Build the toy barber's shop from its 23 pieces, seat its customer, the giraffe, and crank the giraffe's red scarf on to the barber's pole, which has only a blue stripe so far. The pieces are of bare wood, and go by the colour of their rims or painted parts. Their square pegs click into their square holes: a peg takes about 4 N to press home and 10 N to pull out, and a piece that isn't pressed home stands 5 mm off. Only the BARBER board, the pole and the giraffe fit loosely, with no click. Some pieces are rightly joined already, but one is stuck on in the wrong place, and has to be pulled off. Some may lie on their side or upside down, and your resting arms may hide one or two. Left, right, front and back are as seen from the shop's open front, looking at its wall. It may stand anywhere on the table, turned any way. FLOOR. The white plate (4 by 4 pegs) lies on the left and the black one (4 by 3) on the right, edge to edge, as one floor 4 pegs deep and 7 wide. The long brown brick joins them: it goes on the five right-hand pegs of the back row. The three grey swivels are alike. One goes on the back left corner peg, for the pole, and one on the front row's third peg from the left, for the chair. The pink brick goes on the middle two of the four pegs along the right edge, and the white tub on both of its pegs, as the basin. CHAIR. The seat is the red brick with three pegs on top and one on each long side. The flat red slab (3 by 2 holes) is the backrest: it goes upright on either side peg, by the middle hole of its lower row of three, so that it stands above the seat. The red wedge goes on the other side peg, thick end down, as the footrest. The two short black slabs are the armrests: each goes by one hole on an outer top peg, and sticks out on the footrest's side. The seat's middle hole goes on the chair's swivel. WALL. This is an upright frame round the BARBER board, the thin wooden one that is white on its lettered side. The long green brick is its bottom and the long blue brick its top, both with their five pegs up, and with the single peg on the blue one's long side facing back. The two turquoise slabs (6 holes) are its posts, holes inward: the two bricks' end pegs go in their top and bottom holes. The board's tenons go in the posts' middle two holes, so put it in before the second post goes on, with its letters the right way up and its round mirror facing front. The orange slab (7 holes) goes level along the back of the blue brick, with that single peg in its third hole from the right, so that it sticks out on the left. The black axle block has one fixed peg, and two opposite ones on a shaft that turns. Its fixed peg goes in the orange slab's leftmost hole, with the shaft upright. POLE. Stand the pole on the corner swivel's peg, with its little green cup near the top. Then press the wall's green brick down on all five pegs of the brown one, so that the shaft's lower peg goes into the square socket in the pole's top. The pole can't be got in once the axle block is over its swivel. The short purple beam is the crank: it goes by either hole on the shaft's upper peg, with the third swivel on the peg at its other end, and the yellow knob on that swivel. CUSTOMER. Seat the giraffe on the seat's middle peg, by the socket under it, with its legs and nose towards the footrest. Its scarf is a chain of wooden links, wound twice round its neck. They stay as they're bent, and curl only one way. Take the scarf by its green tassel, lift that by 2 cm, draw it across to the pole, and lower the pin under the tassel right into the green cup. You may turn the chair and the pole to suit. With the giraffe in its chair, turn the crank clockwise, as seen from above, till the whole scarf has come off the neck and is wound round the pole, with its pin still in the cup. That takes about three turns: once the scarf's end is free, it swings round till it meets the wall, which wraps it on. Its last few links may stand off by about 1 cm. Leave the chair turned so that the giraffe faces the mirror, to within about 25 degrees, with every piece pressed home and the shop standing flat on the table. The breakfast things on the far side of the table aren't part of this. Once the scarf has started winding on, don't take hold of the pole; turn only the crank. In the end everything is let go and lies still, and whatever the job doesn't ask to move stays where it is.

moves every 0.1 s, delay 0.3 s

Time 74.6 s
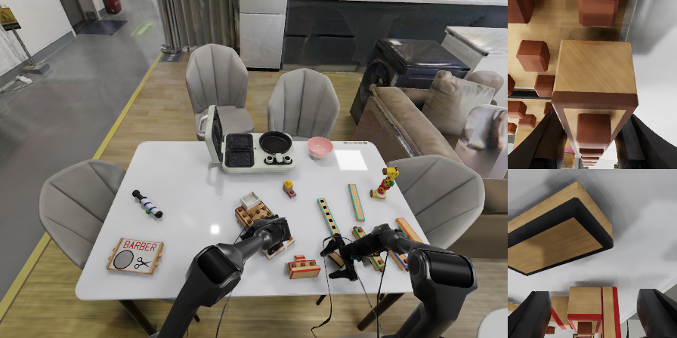C547 R570714337439579493513501401059 L506710371465579550419501441031

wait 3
L498510498498500501490
L496519495496499502490
L494527491493499502490
L492534486491498503490
L491536485490497503490
L490537484490497504490
L491536484490497504490
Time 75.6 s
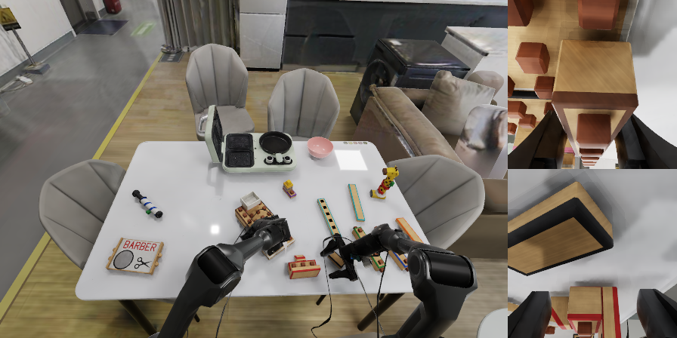C547 R570714337439579493513501401059 L506711371465579551419501442031

L491534484490497504490
L495513494496499502490
L500493505502501500490
L500497503
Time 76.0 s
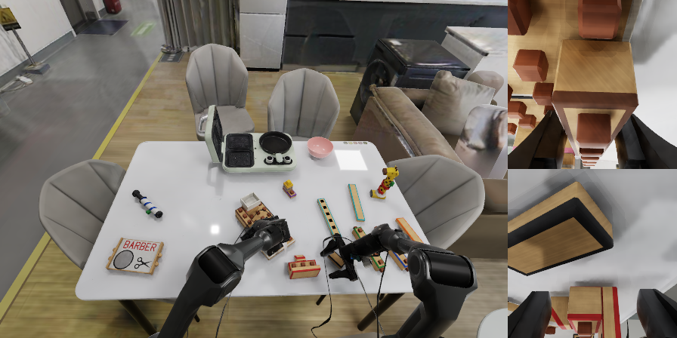C547 R570714337439579493513501401059 L506712371465579551418501442031

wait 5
L500499501500500500514
L500499500500500500514
L500500499500500500509
L499500498
L501494494
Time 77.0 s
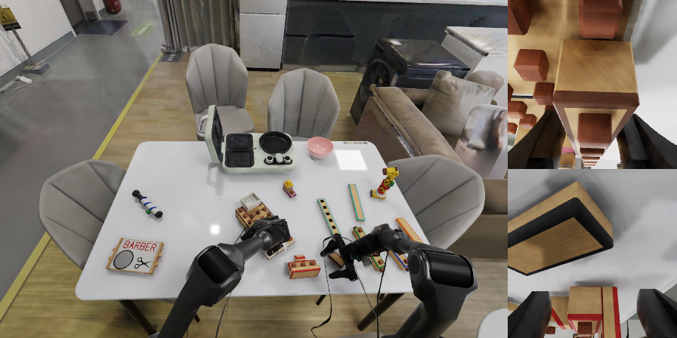C547 R570714337439579493513501401059 L506712371465579551418501443039

L504488490
L506480483499498500500
L508473478499497499500
L506474474497493495500
L502479473496490492500
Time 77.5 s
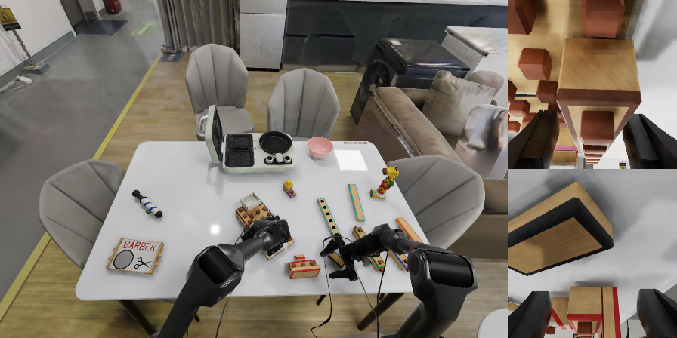C547 R570714337439579493513501401059 L507711371465578552417500444044

L495487472494486489500
L491493471493483487500
L487499469491480486500
L485502470490479486500
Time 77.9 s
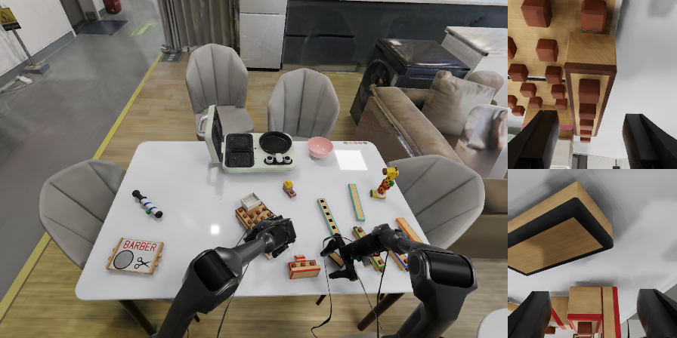C547 R570714337439579493513501401059 L509703365466580549421504439044

L484503470490478485500
L485503470490478485500
L486503470490479484500
L489504470491479484500
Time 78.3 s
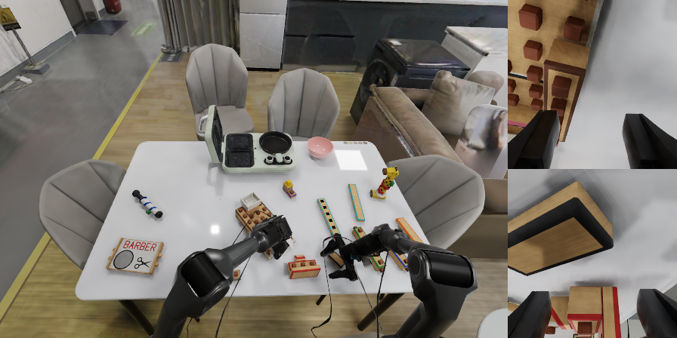C547 R570714337439579493513501401059 L505701356471589536436510424044

L490504471491479483500
L492505471490479483500
L493505471490479482500
L493505471490479482500
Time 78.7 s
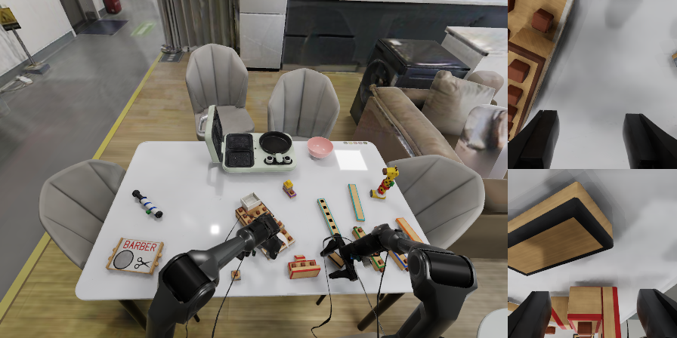C547 R570714337439579493513501401059 L500701348478594525456513411044

L494506471490479482500
L496506471490478482500
L497506472490479482500
L499506474490480483500
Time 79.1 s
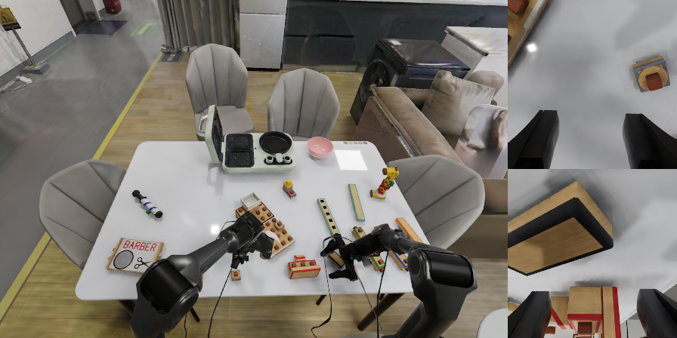C547 R570714337439579493513501401059 L495700340489598515476512404044

L502506479492484486500
L505508482492486487500
L506509485493487489500
L507510486493488489500
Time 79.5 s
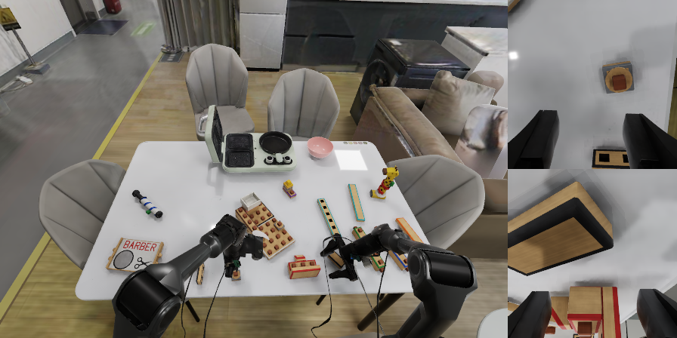C547 R570714337439579493513501401059 L491700334500600508494508401044

L508509488494490490500
L509511491494491491500
L510512492495492492500
L510513492495493493500
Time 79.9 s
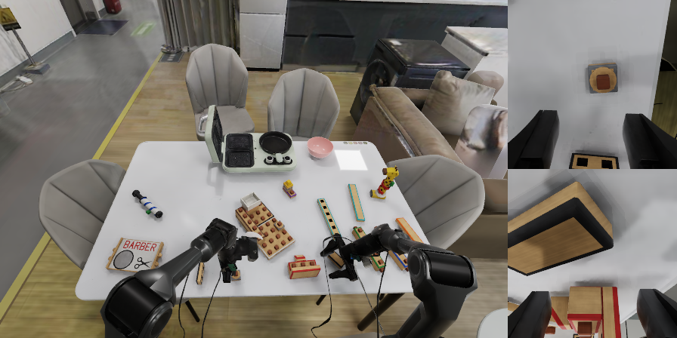C547 R570714337439579493513501401059 L490701330507600506505505400044

L510512493495494494500
L510509494495495494500
L511507495496495495500
L511507495496496495500
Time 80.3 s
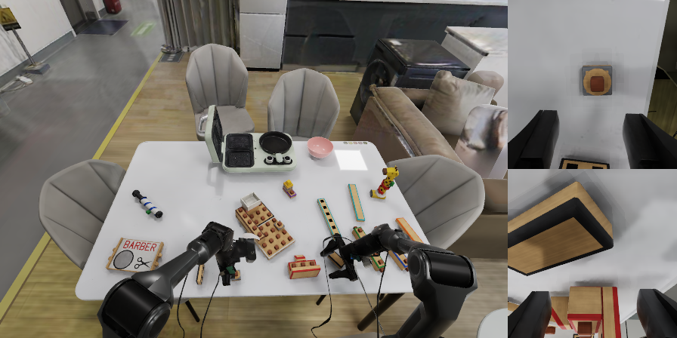C547 R570714337439579493513501401059 L489703329509599505508504400044

L510506495496496495500
L509507495496496495500
L509506496496496496500
L507505497497497497500
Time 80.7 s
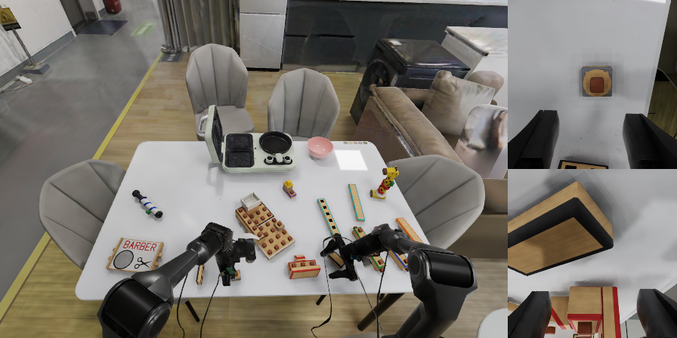C547 R570714337439579493513501401059 L490703329510599505509504401044

L504504498497498499500
L502502499
hold
hold
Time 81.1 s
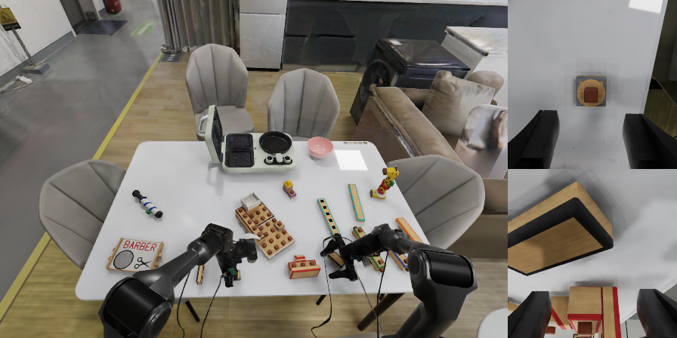C547 R570714337439579493513501401059 L492704328514599503512501401044

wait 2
L501507501500499500500
L503514501500498500500
L502514501
L501515500
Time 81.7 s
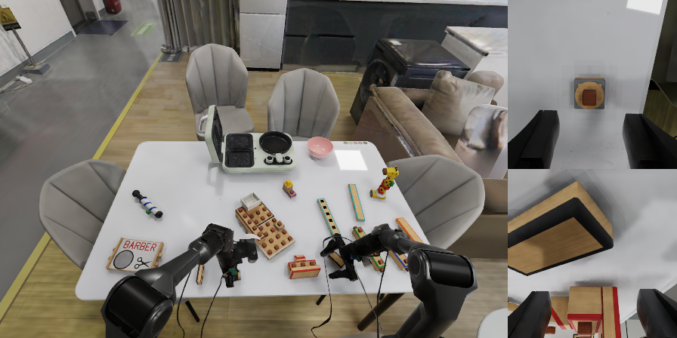C547 R570714337439579493513501401059 L492705328514599502513500401044

L502514499501499499500
L502514498
L502513498
L502511498
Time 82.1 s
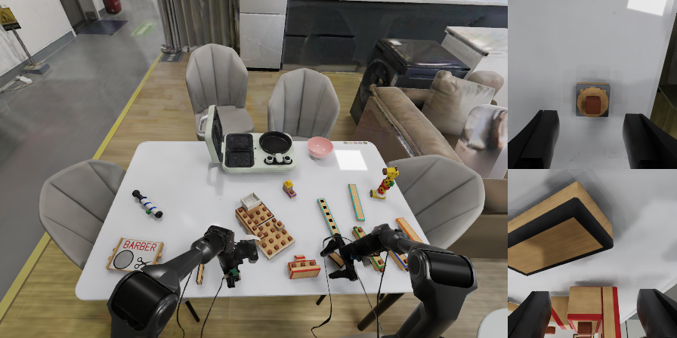C547 R570714337439579493513501401059 L492709329514599502515500401044

L502510498
L502510497
L502510497
L501507497
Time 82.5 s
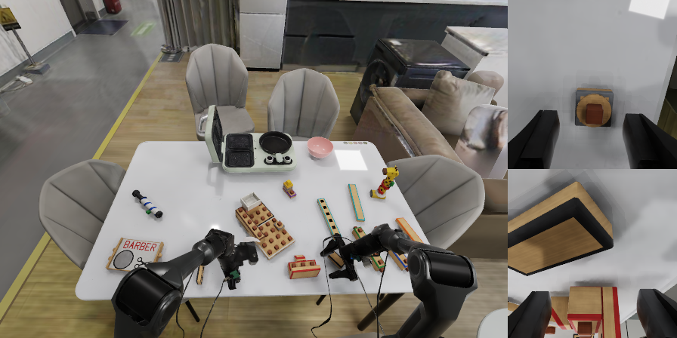C547 R570714337439579493513501401059 L493713329515599503517500401044

L501504497
L501502497500501501460
L500502497500501501460
L500501498500501500472
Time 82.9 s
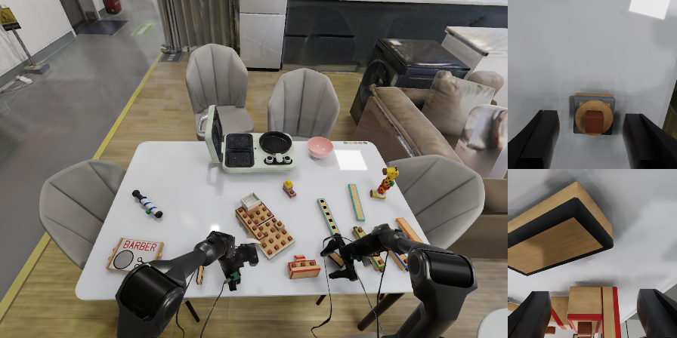C547 R570714337439579493513501401059 L493715329515599503517500401044

L500501498500501500489
L500501498500501500489
L500501498500500500489
L500501498
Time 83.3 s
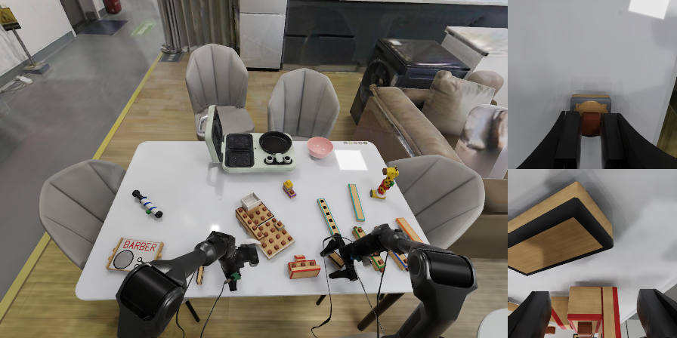C547 R570714337439579493513501401059 L493715329515599503517500401012

L500501498
L500501498
L500501498
L500501498
L500501498
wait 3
L500493500
L500485500
L504477502500498500490
L508469506501497499490
L518468514502492499490
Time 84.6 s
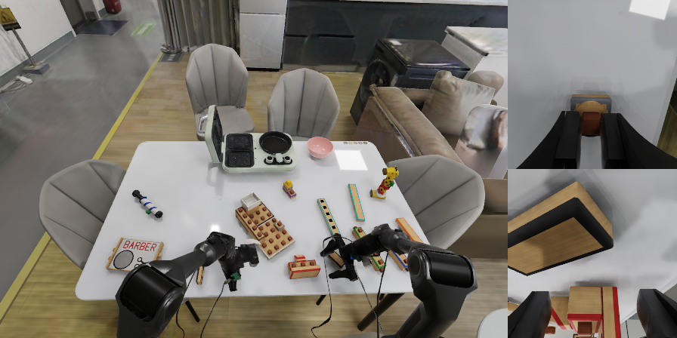C547 R570714337439579493513501401059 L493715329515599503517500401012

L525471520502489499490
L531477524502486500490
L533484525501484500490
L529489522500485500490
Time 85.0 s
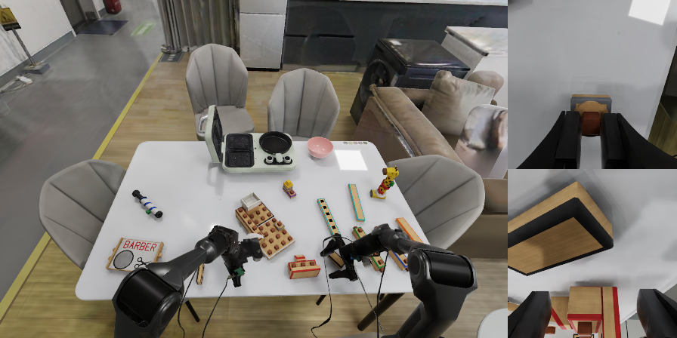C547 R570714337439579493513501401059 L499707332516599504523501403012

L529489522501485500490
L529488523502485500490
L528487522502486500490
L519488516502490500490
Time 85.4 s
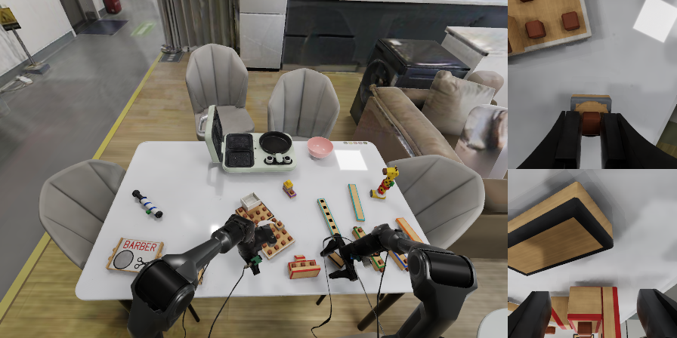C547 R570714337439579493513501401059 L509704338515599506539499408012

L515489514502492500490
L513490514503493499490
L513490514503493499490
L511489513503494499490
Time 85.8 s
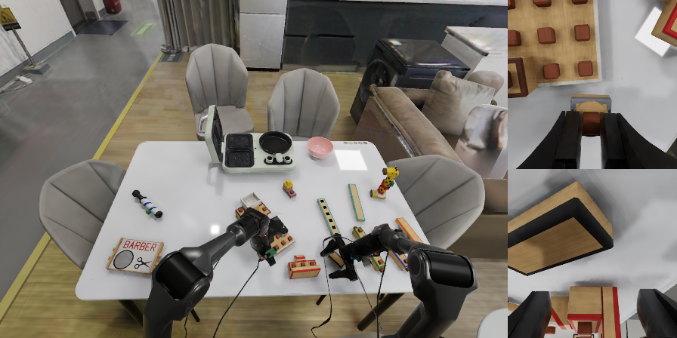C547 R570714337439579493513501401059 L516704343514599507549499413012

L509488511504495499490
L506487510504497499490
L505488509504497499490
L505489510504497499490
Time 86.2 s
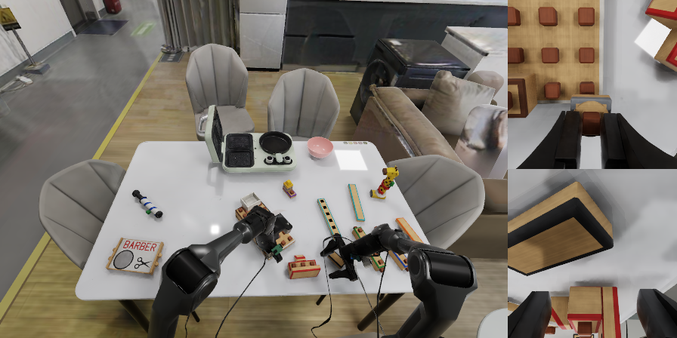C547 R570714337439579493513501401059 L520706346514599507555498417012

L505491510504497499490
L505490510504498499490
L504488510504499499490
L503486509505499499490
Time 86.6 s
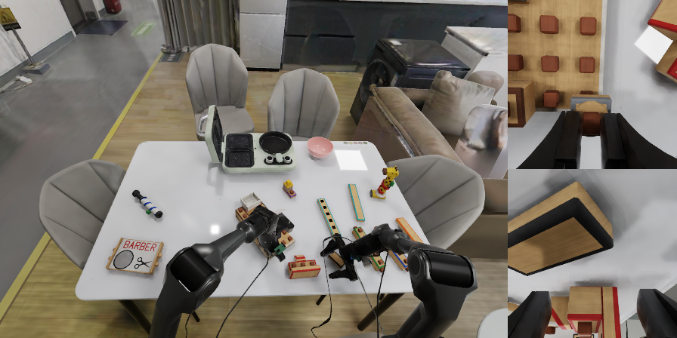C547 R570714337439579493513501401059 L522707347513599507558498419012

L502485508505499499490
L501484507505499499490
L501484508504500499490
L500485508504500499490
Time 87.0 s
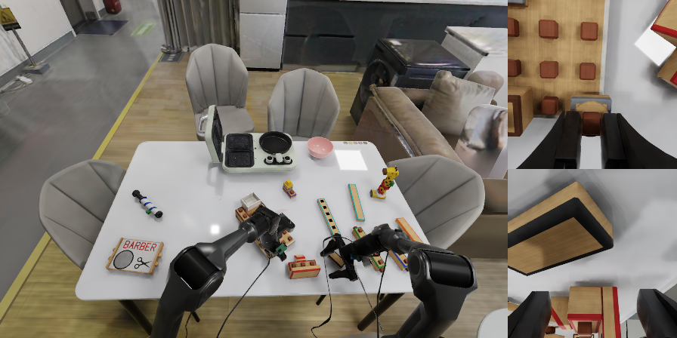C547 R570714337439579493513501401059 L523708347513599507559498419012

L500486506504500499490
L499490504
L499492503
L500494501
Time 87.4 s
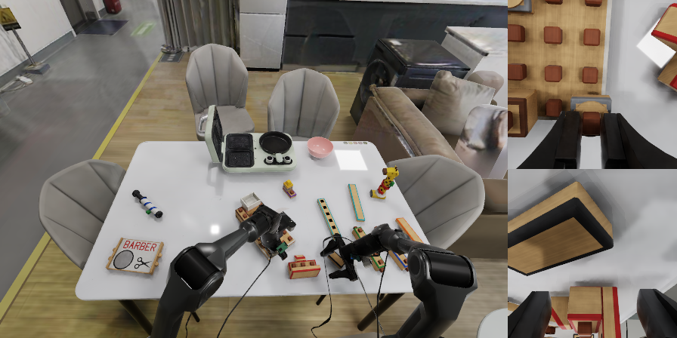C547 R570714337439579493513501401059 L523707348513599509559500419012

L500497501
hold
hold
hold
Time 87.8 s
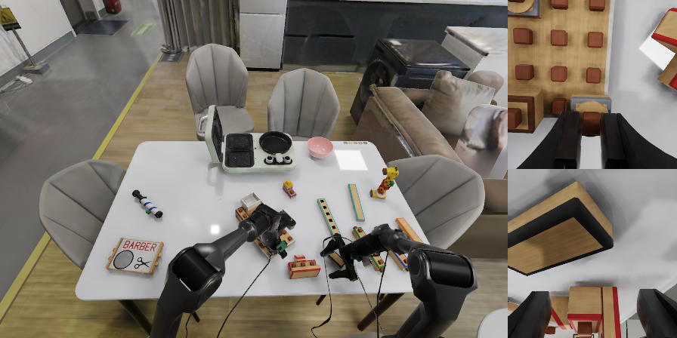C547 R570714337439579493513501401059 L523705349513599511559501419012

hold
L499502499499501500490
L498504497498502501490
L498505497498502501490
L499506497
L499508498
L500509498
L500511498
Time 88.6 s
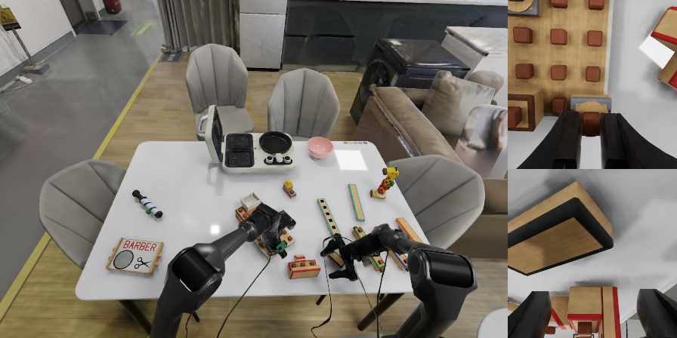C547 R570714337439579493513501401059 L523705349513599511559501419012

L500512498
L500512498
L500511498
L500510498
L500510498
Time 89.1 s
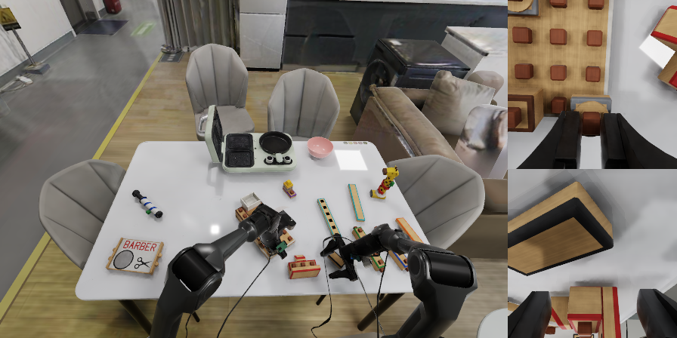C547 R570714337439579493513501401059 L523705349513599511558501419012

L499510498
L500508498
L500505499
L501502499
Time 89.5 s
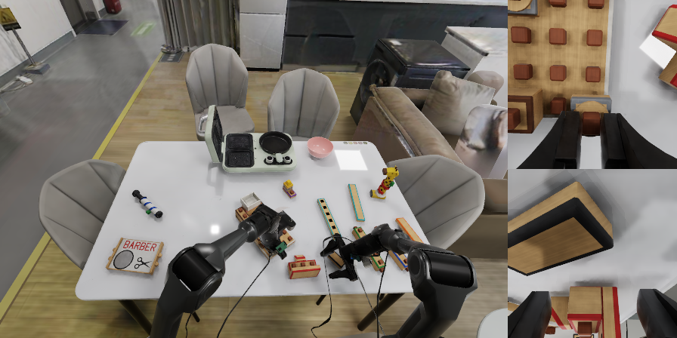C547 R570714337439579493513501401059 L523706349513599510558501419012

hold
hold
hold
L499501500
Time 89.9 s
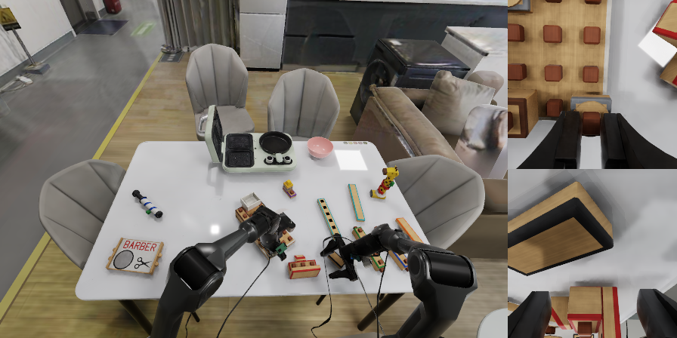C547 R570714337439579493513501401059 L523708348513599509558500418012

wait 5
L500502500
L499503500
L499503500
L500503500
L499503500
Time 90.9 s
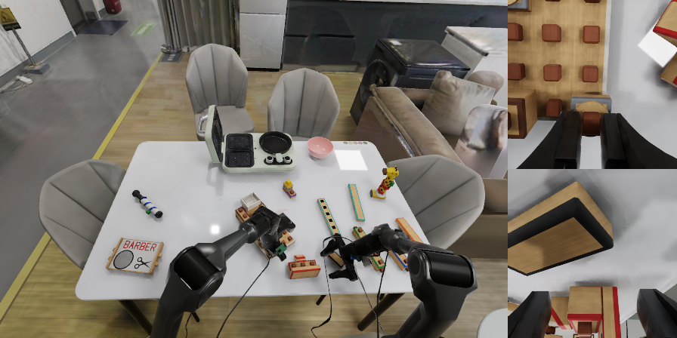C547 R570714337439579493513501401059 L523708348513599509558500418012

L499504499
L499506499
L499507498
L499506498
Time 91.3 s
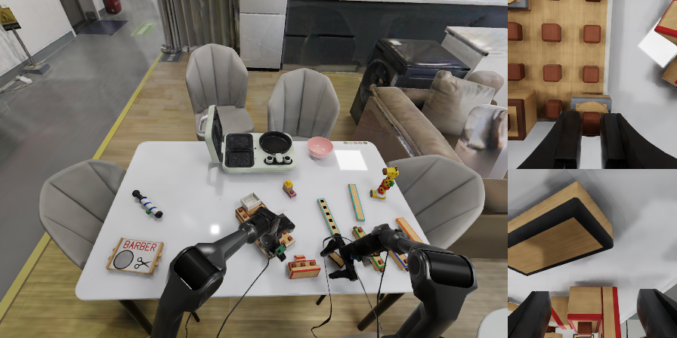C547 R570714337439579493513501401059 L523709348513599510558500418012

L499504499
L498503499
L498503499
L499503498
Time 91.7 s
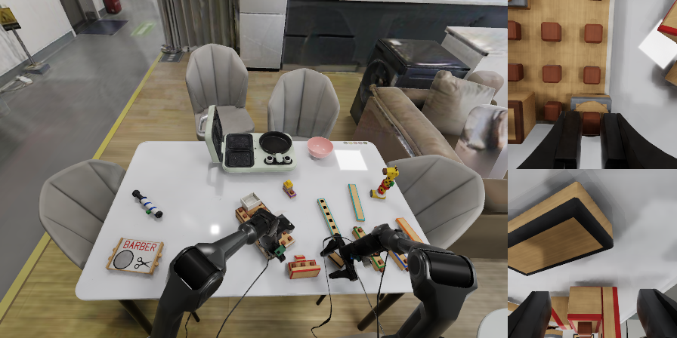C547 R570714337439579493513501401059 L523710348513599510558500419012

L499503498
L499503498
L498503499
L498502499
L499502499
L499502499
L499502499
L499502499
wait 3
L499506499499500502490
L499510498498500502490
L497514496497500503490
L494516495496500504490
L494515495496500504490
L494516494496500504490
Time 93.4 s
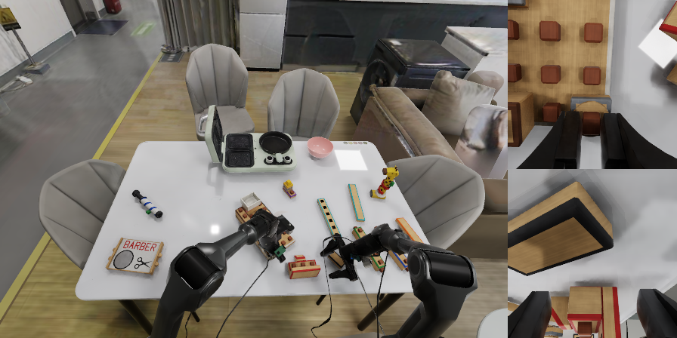C547 R570714337439579493513501401059 L523711348513599510558500419012

L494516494496500504490
L494516494496500504490
L497507498498500502490
L501497502501500500490
L501499501
L500500501
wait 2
L500499501500500500515
L500499501500500500514
L501499501500500500510
L501496501
L500488500
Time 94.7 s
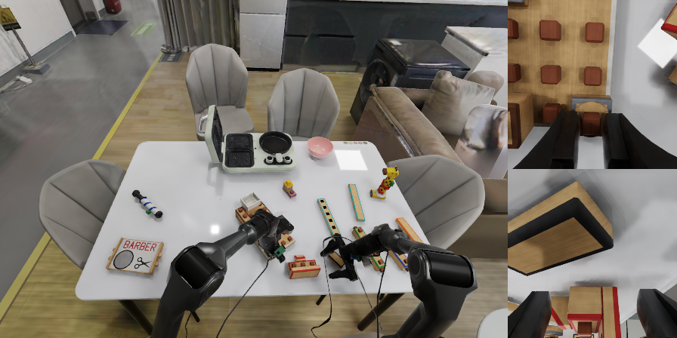C547 R570714337439579493513501401059 L522712348513599509558500419020

L499480500
L498473501502498499500
L497466502503496498500
L497466508506491497511
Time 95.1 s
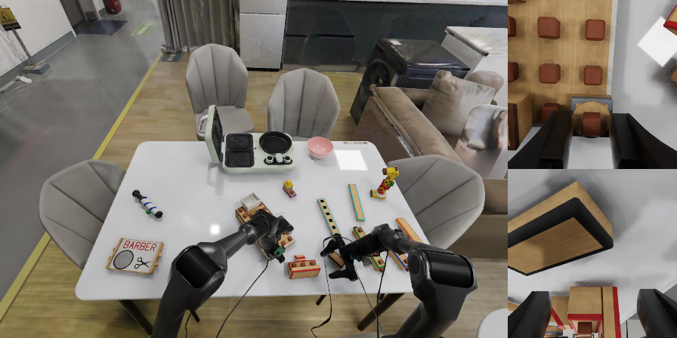C547 R570714337439579493513501401059 L522712348512599508558499419025

L497470512507486497511
L495478515508482497516
L494483517509479497512
L494485519510477496517
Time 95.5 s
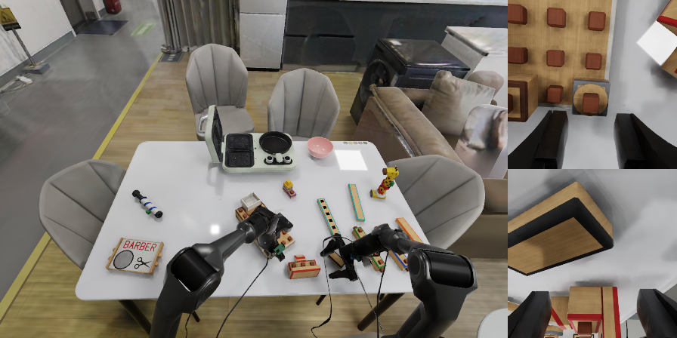C547 R570714337439579493513501401059 L521706347511599508563500422033

L494487520510477496512
L494487520510477496507
L494487520510477496500
L494487520511477496500
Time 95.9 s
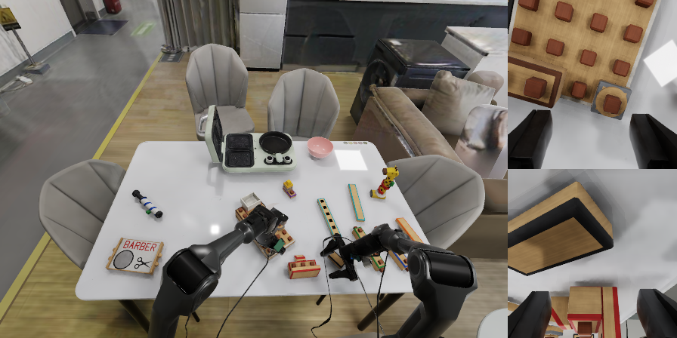C547 R570714337439579493513501401059 L518704351508598516579504439056

L494487520511477496500
L495487520511477496500
L495486520511478497500
L496487520511478497500
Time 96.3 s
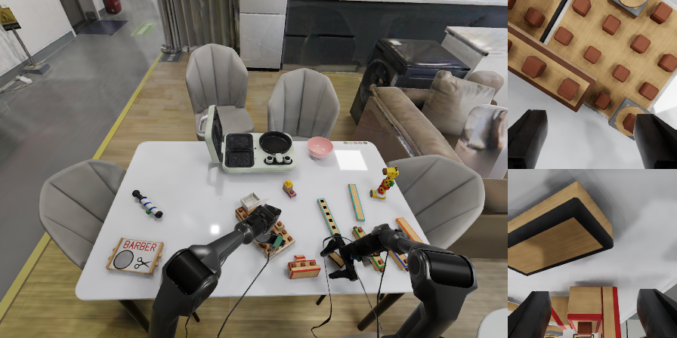C547 R570714337439579493513501401059 L514704356502597526594507466060

L497488520511479497500
L496489520510479498500
L495489520510479498500
L494489519510479499500
